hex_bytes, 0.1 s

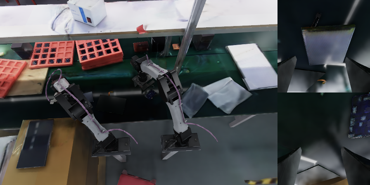R -6 907 539, 6 100 3, 64 -1 -76, 72. L -395 906 460, -3 99 12, -27 -12 95, 86. Camera 943, -1 87 49, 100 1 0

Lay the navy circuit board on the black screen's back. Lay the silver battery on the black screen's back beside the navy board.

85B8CA8077F189E7B62AD800800800800800800017
